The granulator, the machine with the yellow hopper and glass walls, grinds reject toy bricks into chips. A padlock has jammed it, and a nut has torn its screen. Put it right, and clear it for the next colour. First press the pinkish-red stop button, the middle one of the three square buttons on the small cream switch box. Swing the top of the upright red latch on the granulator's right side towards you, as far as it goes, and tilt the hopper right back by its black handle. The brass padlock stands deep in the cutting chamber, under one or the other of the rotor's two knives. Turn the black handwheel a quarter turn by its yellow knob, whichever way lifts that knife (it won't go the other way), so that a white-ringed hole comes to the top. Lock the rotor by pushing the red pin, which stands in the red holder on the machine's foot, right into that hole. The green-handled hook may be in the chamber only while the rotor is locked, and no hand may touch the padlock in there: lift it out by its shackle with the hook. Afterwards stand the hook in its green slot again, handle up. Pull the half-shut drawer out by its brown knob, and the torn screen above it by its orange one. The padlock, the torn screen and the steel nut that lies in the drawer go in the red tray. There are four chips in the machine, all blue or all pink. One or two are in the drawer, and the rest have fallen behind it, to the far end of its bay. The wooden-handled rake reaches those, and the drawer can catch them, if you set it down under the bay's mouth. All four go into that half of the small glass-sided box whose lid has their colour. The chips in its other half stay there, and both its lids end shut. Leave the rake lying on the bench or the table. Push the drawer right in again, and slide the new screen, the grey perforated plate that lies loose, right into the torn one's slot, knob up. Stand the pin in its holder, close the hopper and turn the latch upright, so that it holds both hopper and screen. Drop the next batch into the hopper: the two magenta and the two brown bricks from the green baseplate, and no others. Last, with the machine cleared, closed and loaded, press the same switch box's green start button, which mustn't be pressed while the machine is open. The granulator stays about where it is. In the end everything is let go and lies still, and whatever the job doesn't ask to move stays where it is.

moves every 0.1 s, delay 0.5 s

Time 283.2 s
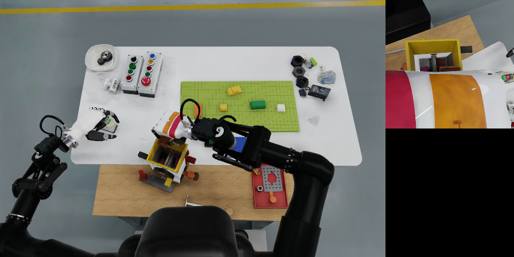C566 R471731343462586467413479545031e569683305 L427745360583555492514494599046e374714266

R497506496500498500490
R497506496
R497506496
R498505498
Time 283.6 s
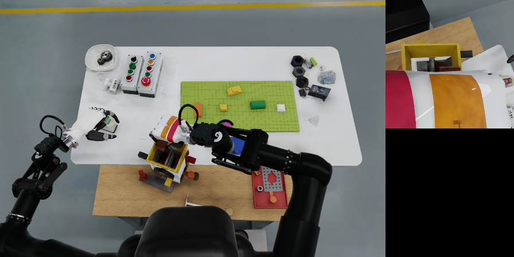C566 R469734341462586467413478543031e569685305 L427745360583555492514494599046e374714266

R499503498
hold
hold
hold
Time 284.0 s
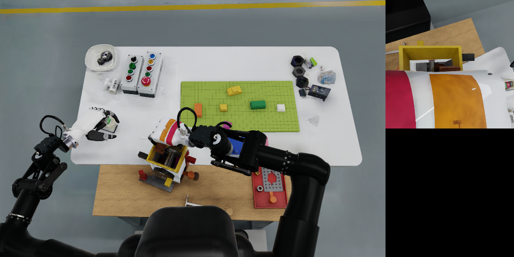C566 R468737339462586466412478542031e568687306 L427745360583555492514494599046e374714266

R500500499500499501528
R500500499500499501528
R500500500500500500517
R500500501500500500505
hold
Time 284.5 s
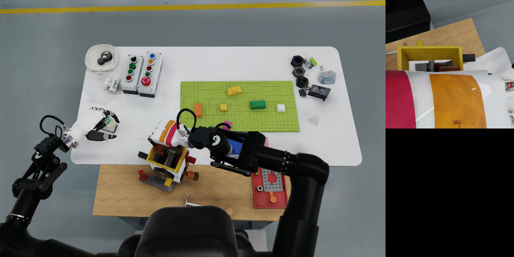C566 R468737339462586466412478542031e568687306 L427745360583555492514494599046e374714266

hold
hold
R506491511500501500500
R512483521500502500500
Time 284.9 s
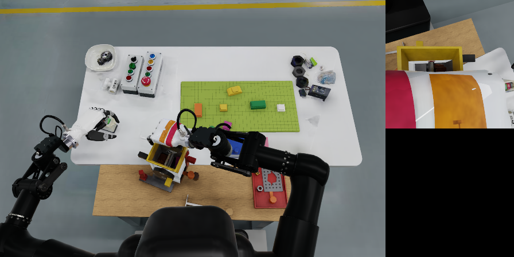C566 R468738339462586466412477541048e568687306 L427745360583555492514494599046e374714266

R518483530498508500500
R521488530496513501500
R517492524496511501500
R518496524495511501500
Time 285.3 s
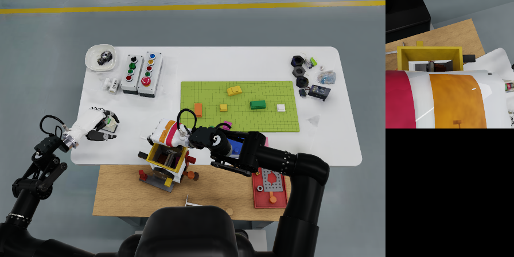C566 R468737339462586465412477541048e568687306 L427745360583555492514494599046e374714266

R521500527493514501500
R518500522495511500500
R517504521494510500500
R519508524492512501500
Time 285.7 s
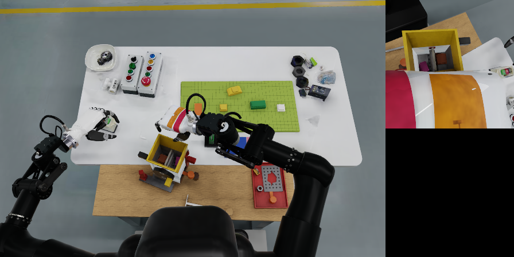C566 R475732349458584467417479551048e570685305 L427745360583555492514494599046e374714266

R518508522494511501500
R516512520494510501500
R518516522493511501500
R519517523493511500500
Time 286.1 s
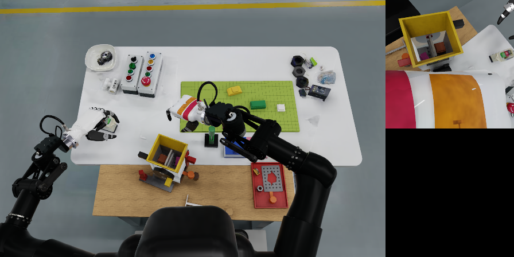C566 R482732358452581467426483565048e571685305 L427745360583555492514494599046e374714266

R518519521494510501500
R518521521494511502500
R520523521494512502500
R520523519495512502500
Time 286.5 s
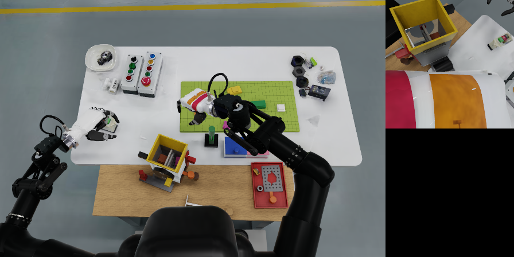C566 R489736367445577468438488577048e571687305 L427745360583555492514494599046e374714266

R520525518496513503500
R519524515496512503500
R519525513496512503500
R519526513496514503500
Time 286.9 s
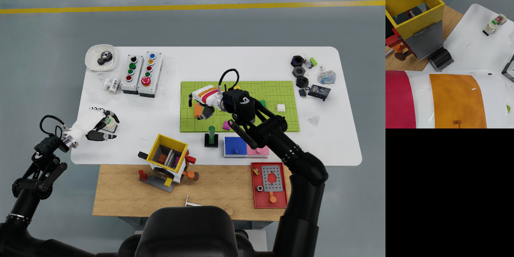C566 R497743376439574470451494587048e569691306 L427745360583555492514494599046e374714266

R516523509497512502500
R516524506497512503500e504520496
R518527506497515504500
R515524503497512503500
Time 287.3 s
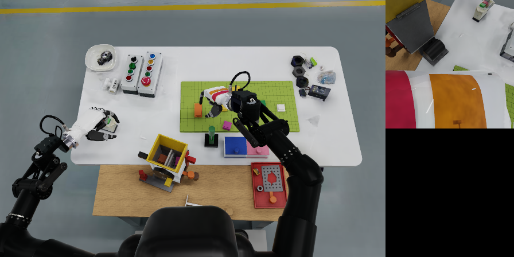C566 R505752382432570477466498594048e569697306 L427745360583555492514494599046e374714266

R514524501497511502500
R516526502497514503500
R514523500498511503500
R513524498498510503500
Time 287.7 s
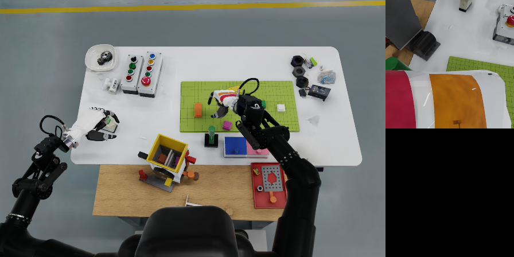C566 R512762387426566488485500599048e569703305 L427745360583555492514494599046e374714266

R515525498498512502500
R516526498497512502500
R511520498498509502500
R510516498499508501500
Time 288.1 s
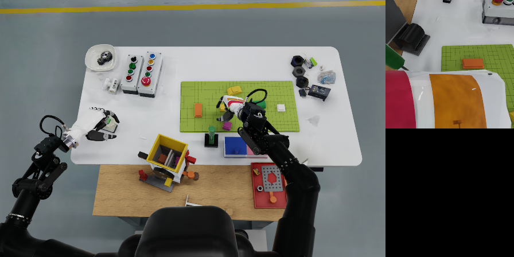C566 R519771388423563500503504600048e571710303 L427745360583555492514494599046e374714266

R508514498499506501500
R505511498499504501500
R504508499500504501500
R504507499500504500500
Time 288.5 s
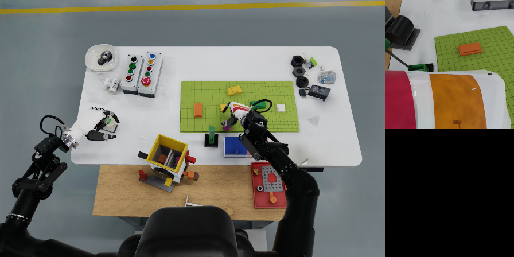C566 R524780388422561511518506598048e572715301 L427745360583555492514494599047e374714266

R503507498
R502506499499502501500
R504506500499503501500
R503506500
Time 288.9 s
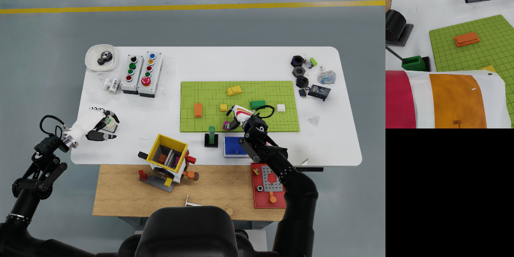C566 R528785387422561516526507596048e572718300 L427745360583555492514494599047e374714266

R502504499
hold
hold
hold
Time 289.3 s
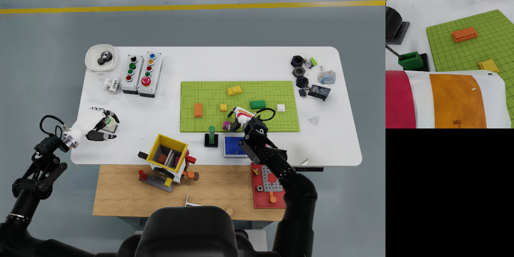C566 R529788387423561519529508595048e572719299 L427745360583555492514494599047e374714266

hold
R500505500
R500510501
R500512500500499500500
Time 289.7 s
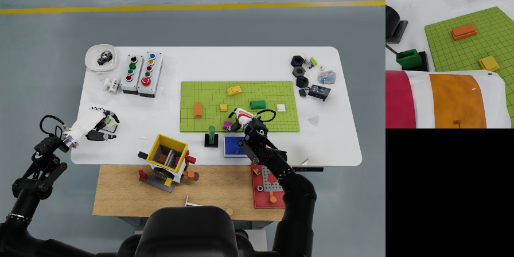C566 R530789387423560520531508595048e571720299 L427745360583555492514494599047e374714266

R499510499
R500509499
R499508499
R500508499
R500508499
R500507500
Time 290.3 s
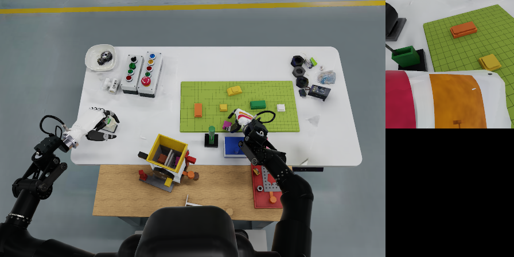C566 R530792387422560520530508595048e570721299 L427745360583555492514494599047e374714266

R499505500500500499466
R499502500500499499466
R500501499500500500484
R501501500500500500491
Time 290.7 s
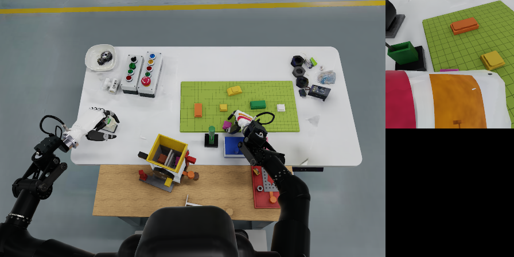C566 R530795387422560519530508595048e568722299 L427745360583555492514494599047e374714266

R500500500500500500491
R500501500499500500491
R500500499
R500500499
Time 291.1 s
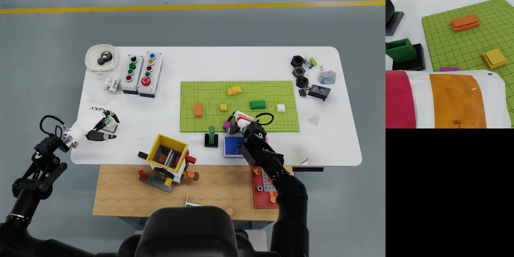C566 R529796387422560519530508595030e567723299 L427745360583555492514494599047e374714266

hold
hold
hold
R499486500500499500490
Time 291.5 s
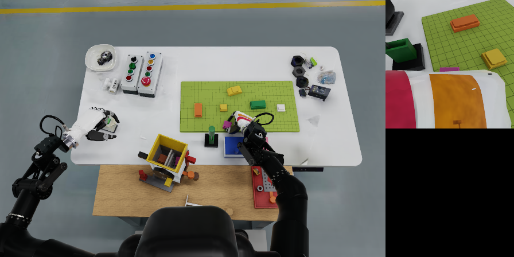C566 R530796387422560519529508595030e567723299 L427745360583555492514494599047e374714266

R498471500
R489457502500491499490
R480453501498484499490
R476452500499481499490
R476454499500481499490
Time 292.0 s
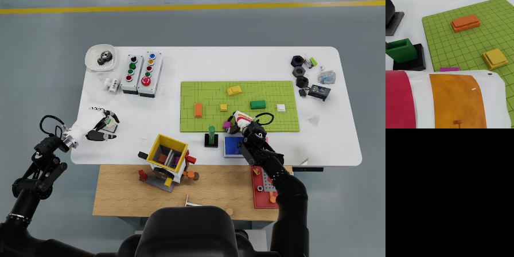C566 R529796387422560519529508595030e567722299 L427745360583555492514494599047e374714266

R477455496500481498490
R478455495501481498490
R478456492501481499490
R478458490501482499490
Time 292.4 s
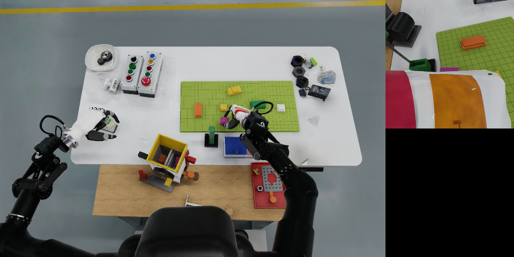C566 R524781386421561505515511598030e571714301 L427745360583555492514494599047e374714266

R478459486502482499490
R478459482502481500490
R477460477502480501490
R477461473502481501490
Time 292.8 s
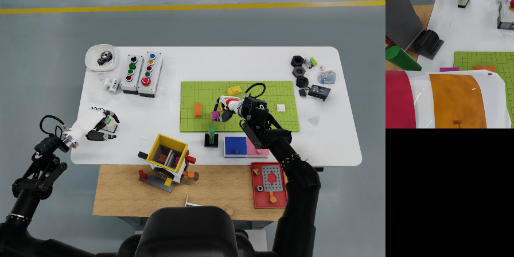C566 R514764383424562482487512598030e570704304 L427745360583555492514494599047e374714266

R476465468502481501490
R476468465503481501490
R479476466503483501490
R482482469502485501490
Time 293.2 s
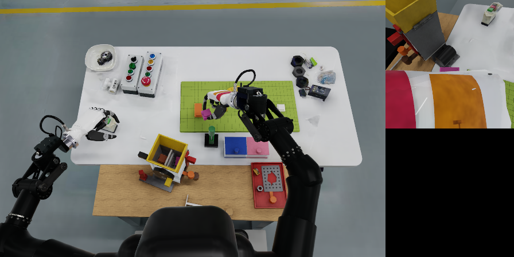C566 R505748376431563463461511592030e568695306 L427745360583555492514494599047e374714266

R485487473502487500490
R483491473503487500490
R482494470503486501490e499488499
R484495473502487501490e498488499
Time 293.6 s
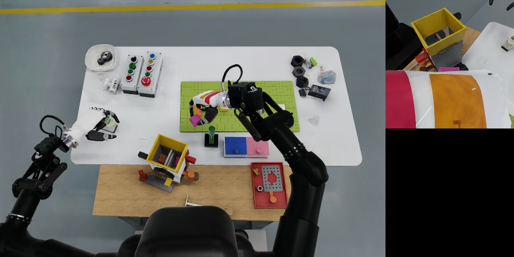C566 R496735362442563448438508578030e569689306 L427745360583555492514494599047e374714266

R486498475503488500490
R486500476503488501490
R486502476502489501490
R490502483501492501490
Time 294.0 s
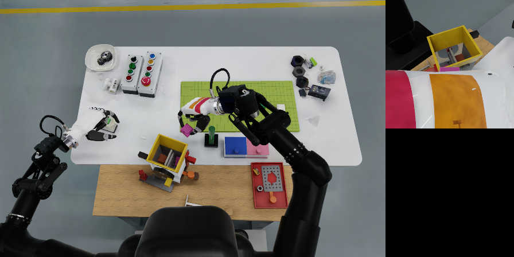C566 R489731351452563439424506565030e569686305 L427745360583555492514494599047e374714266

R493506488501494500490
R495509492501496500490e497497500
R496510493e498497500
R497507495501498500490
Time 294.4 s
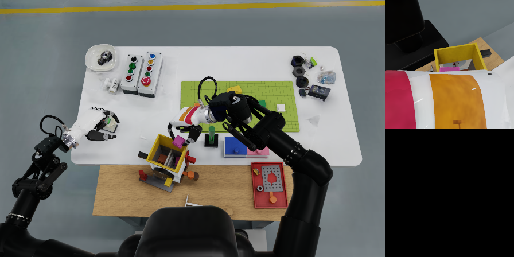C566 R483730341462565434414503552030e569684305 L427745360583555492514494599047e374714266

R498505496
R498506496500498500490
R498507496
R497506497501498500490
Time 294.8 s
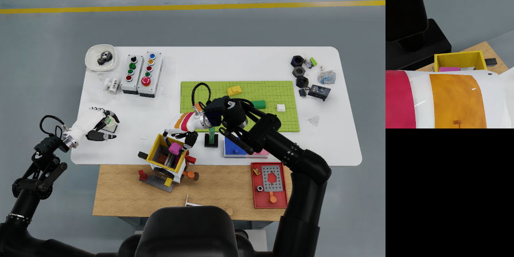C566 R481733336466565432411501546030e568684305 L427745360583555492514494599047e374714266

R498505497
R498502497
hold
hold
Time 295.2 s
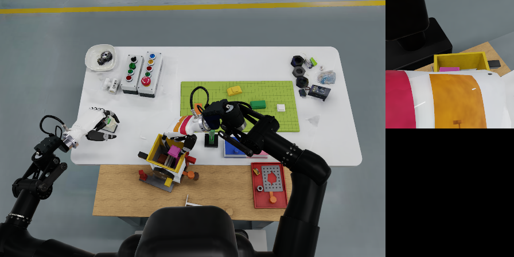C566 R480735335468565432410501544030e568684306 L427745360583555492514494599047e374714266

hold
R499500499500499500528
R500500500500499500528
R500500501500500500517
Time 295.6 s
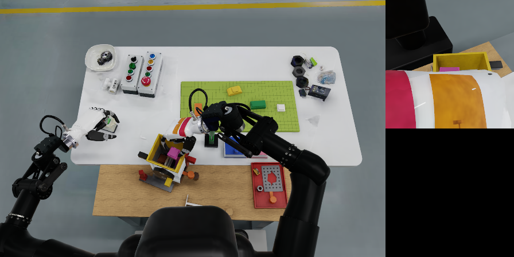C566 R479737334468566432410501543030e568685306 L427745360583555492514494599047e374714266

R500500501500500500505
hold
hold
hold
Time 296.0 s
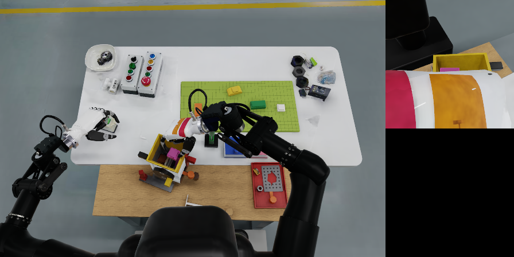C566 R479737334469566431409501542040e567685306 L427745360583555492514494599047e374714266

R502496502 L497504503502499501500
R503491503 L494509505503498502500
R503488504 L493513506503498503500
R503487505 L493513506502498503500
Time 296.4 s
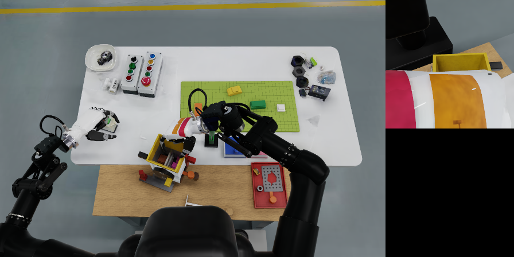C566 R479737334469566431409501542048e567685306 L427745360583555492514494599047e374714266

R503488505 L494511505502498502500
R506490504500502500500 L494511505503498502500
R509492503500503500500 L494513506503497502500
R511493501500503501500 L493513506502497502500
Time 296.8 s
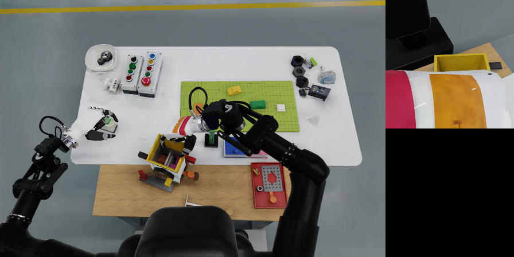C566 R480735335469566431409501541048e567684306 L425747362582557495512491599047e374714266

R511493501 L493513506502497502500
R511493501500503501500 L493513506503498503500
R511493501500503501500 L494513505502498503500
R511494501499503501500 L494513506502497502500
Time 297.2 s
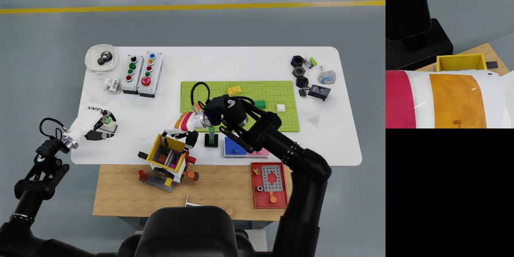C566 R481731336468566432410501543048e568682305 L423751364580560500509487599047e375716266

R508496501 L496509504
R509497500500502501500e509494495 L495510504502498502500
R512497499500503501500e513493493 L493511505503498503500
R515497500500504501500 L493513505502498502500
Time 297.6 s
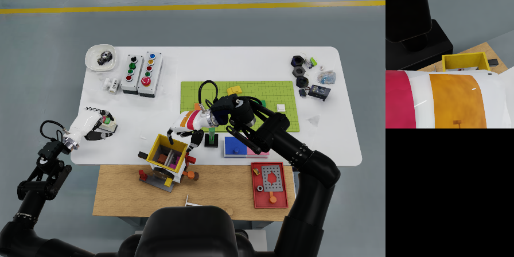C566 R485728337465566433411500546048e572680303 L420756367577563506506483598047e376719267

R515497500500504501500 L494513505502498502500
R515498499499504501500 L494513506503497503500
R515497499499504501500 L494513506503497503500
R515497500500504502500 L494513506502498502500
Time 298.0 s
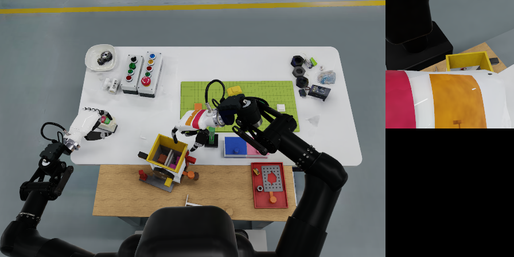C566 R489726337462565434413499549048e576679301 L417759369575565511504480598047e377721267

R510498500500503501500 L496509504
R510498500500503501500 L497507504502498502500
R512498499500503501500 L495508506503497503500
R515497500500505502500 L494512506503497502500
